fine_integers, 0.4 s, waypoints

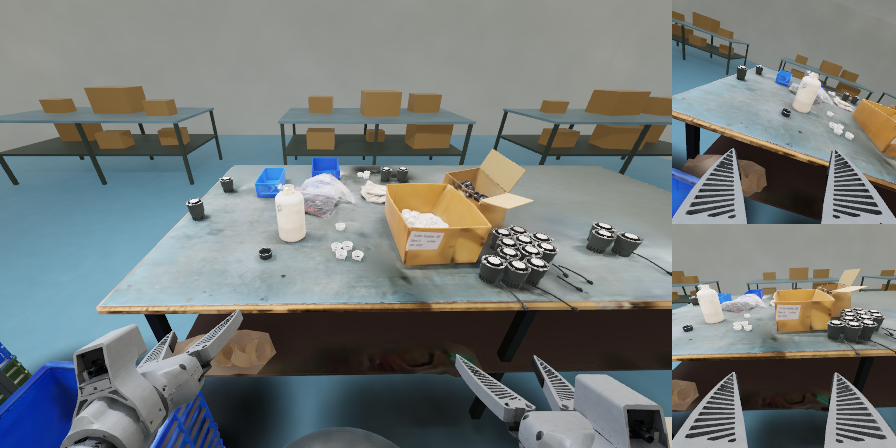R 157 -248 143, 92 2 -39, 1 -100 -3, 119. L 220 263 153, 93 2 -36, 13 -94 30, 119. Base. Camera -116 25 570, 86 0 -50, 0 -100 1
15695,-24762,14325,-25862,125,-17220,11883,22000,26324,15282,24158,4215,16681,11908,0,0,0

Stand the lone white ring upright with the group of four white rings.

15678,-24759,14330,-25851,118,-17236,11883,22000,26324,15282,24158,4206,16678,11908,1879,-666,-306
